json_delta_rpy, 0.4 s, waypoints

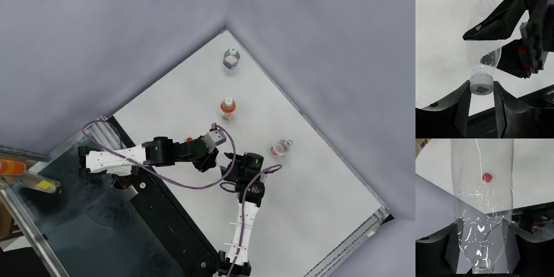R 341 57 207, 12 44 -89, -79 -50 -35, 52. L 295 91 266, 60 -40 -69, -13 -90 41, 29. Camera 223 27 1247, 11 14 -98, 77 -63 0

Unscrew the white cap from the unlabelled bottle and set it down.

{"right": {"position": {"x": -0.9, "y": 2.1, "z": 2.0}, "rotation": {"roll": 0.5, "pitch": 0.2, "yaw": 1.0}, "grip": 0.11}, "left": {"position": {"x": -17.2, "y": 6.3, "z": 14.3}, "rotation": {"roll": -9.7, "pitch": 8.8, "yaw": 11.0}, "grip": 0.00}}
